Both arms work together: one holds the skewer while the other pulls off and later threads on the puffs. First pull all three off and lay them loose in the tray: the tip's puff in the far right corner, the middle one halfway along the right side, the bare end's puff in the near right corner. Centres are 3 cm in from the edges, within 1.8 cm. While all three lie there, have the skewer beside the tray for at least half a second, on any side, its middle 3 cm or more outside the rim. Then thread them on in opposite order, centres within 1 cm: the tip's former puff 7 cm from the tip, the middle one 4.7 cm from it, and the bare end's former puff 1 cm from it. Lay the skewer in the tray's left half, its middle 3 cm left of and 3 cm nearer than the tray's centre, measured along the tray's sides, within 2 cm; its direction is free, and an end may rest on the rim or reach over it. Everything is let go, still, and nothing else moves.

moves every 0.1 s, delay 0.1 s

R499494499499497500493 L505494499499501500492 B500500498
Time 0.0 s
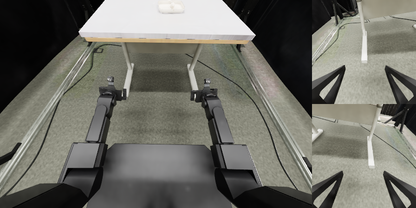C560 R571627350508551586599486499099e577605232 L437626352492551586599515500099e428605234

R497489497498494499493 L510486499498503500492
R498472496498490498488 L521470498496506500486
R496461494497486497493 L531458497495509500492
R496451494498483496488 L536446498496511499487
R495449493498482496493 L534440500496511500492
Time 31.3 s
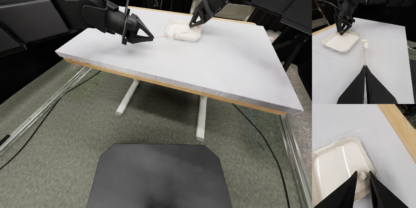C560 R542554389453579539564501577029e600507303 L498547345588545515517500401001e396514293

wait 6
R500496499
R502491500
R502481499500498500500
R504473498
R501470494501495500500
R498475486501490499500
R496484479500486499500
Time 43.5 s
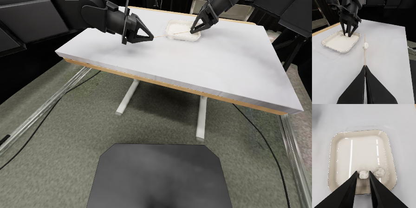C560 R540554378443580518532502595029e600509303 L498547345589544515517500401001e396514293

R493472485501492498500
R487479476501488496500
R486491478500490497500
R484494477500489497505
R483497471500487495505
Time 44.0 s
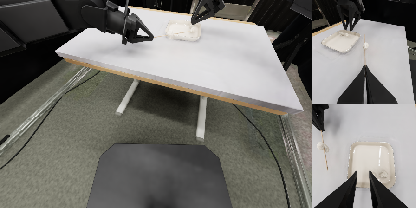C560 R536544371443581512520500598029e600503302 L498547345589544515517500401001e396514293

R480496469500486496500e501497499
R479495467500485496500e499496500
R478495467499485496500
R478494469500486496500
R478495474501488496500
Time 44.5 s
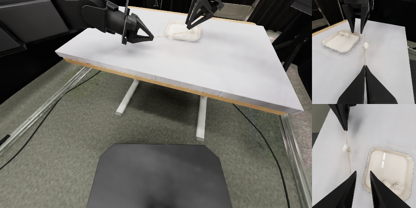C560 R529542358447585499500500600032e600502302 L498547345589544515517500401001e396514293

R478502475500489496500
R480506477499490497500
R487504485499493498500
R489506490499496498500e493492502
R490508493e493493502
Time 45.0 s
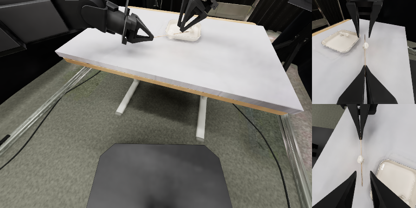C560 R521542350450587493487500599032e597500303 L498547345589544515517500401001e396514293

R490509493500497497500
R491508493500497498500
R492509494
R495508495
R494508495
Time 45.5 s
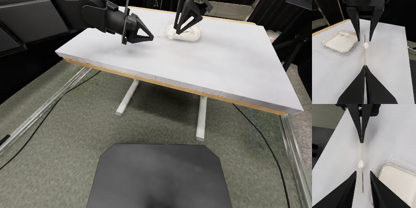C560 R518543349451587493486500599032e595498303 L498547345589544515517500401001e396514293

R492509495
R492509494
R494509494
R496507494
R497506495
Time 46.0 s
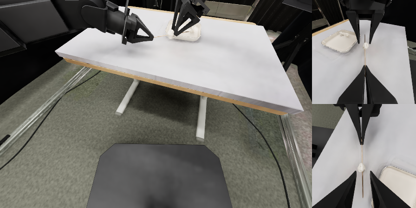C560 R516544349451587493486500599032e594499304 L498547345589544515517500401001e396514293

R497505496
R497505496
R497505496
R498505496
R499504498
R500502499
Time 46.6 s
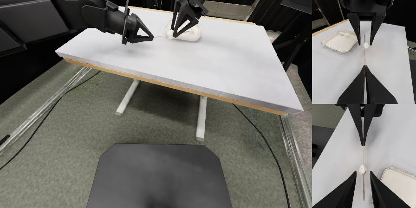C560 R516545348452587493485500599033e594499304 L498547345589544515517500401001e396514293

hold
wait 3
R498502500
R496503499
R494504499
R493504498
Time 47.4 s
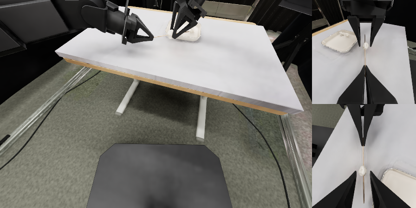C560 R515546348452588493485500599033e594499304 L498547345589544515517500401001e396514293

R494503499
R495502498
R496501499
R497500499
R498500500
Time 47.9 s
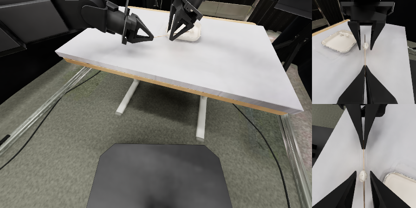C560 R513547347453588492485501599033e593500305 L498547345589544515517500401001e396514293

hold
hold
hold
R499499500501500500482
R500499500501500500482
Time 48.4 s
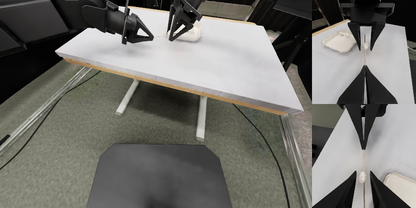C560 R513548348453588492485500599029e592500305 L498547345589544515517500401001e396514293

R500499499500500501491
hold
hold
hold
R501499500500500500495
R500499500500500500495
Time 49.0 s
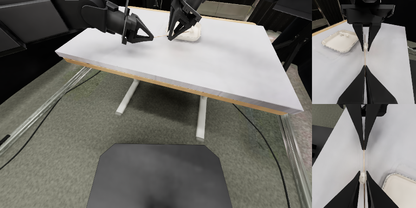C560 R512548347453588492485500599013e592500305 L498547345589544515517500401001e396514293

hold
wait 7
R502499501
R505498501
R512497503
R519497504
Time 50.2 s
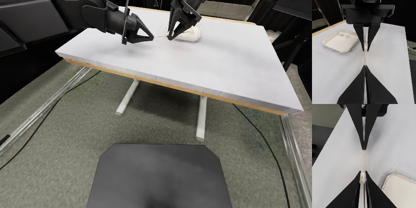C560 R513548347453588492484500599011e593500305 L498547345589544515516500401001e396514293

R528496508
R533497509
R537497512500503500500 L499500502
R539497513500503500500 L499500503
R536497516500506501500 L499500502
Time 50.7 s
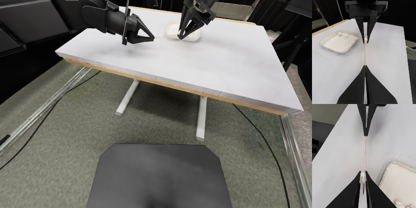C560 R523547347452587490481500598011e598501302 L499547344589544514515500401001e396514293

R534498520500508502500 L499500502
R528500527499512504500
R523502535499517506500
R515505536499517507500
R511507532500516507500
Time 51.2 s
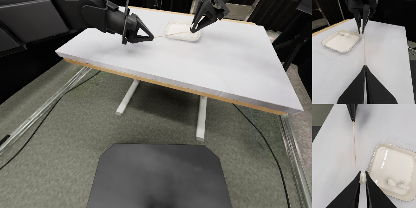C560 R534546357446584497495500600011e602502300 L498547345588544515517500401001e396514293

R508506525500512505500
R506506517500508504500
R506508516500508503500
R505510513499506503500
R505510508499504501500
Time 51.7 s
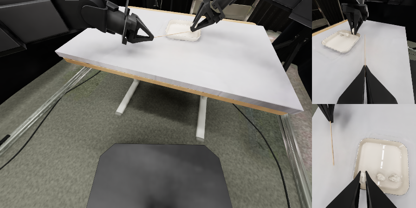C560 R536549366440580506511500599011e602507301 L498547345588544515517500401001e396514293

R504509506
R501508504
R501509503
R501507503
R501506503
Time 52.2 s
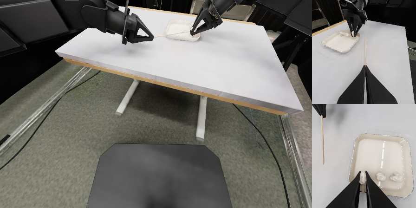C560 R537553367440580507513501599011e603509301 L498547345588544515517500401001e396514293

R501507503
R501506503
R501504503
R501501503
R501501503
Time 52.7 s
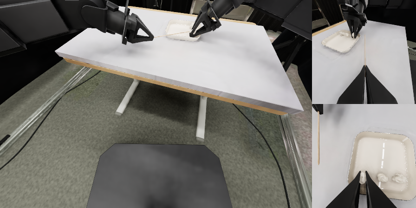C560 R537555367440580507513501599011e603510301 L498547345588544515517500401001e396514293

R501500503
R501501503
R501501503
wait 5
R500501500
R499503500
